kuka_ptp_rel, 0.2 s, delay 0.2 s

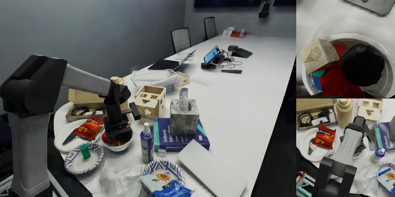R joints 13 111 75 -48 -2 43, 324 110 61, 8 6 -100, -51 -86 -9, 68. Camera 60 -347 558, 65 55 -52, 63 -78 -3

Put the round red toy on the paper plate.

PTP_REL {A1 -0.18, A2 0.01, A3 -0.10, A4 0.09, A5 -0.32, A6 0.25}
GRIP(58.7)
